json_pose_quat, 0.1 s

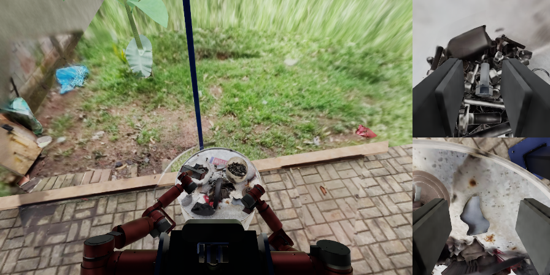R 384 -218 99, 13 6 -99, -88 47 -8, 53. L 638 103 86, 60 -28 -75, -42 -91 0, 29. Camera -97 -3 1292, 66 4 -75, 2 -100 -3
{"right": {"position": [0.384, -0.218, 0.099], "rotation": [0.070, -0.517, 0.853, -0.006], "gripper": 0.053}, "left": {"position": [0.638, 0.103, 0.086], "rotation": [0.078, 0.913, -0.202, 0.347], "gripper": 0.029}}

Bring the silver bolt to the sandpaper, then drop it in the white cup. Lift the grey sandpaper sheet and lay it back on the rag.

{"right": {"rotation": [0.070, -0.516, 0.854, -0.006]}, "left": {"position": [0.638, 0.103, 0.085], "gripper": 0.028}}
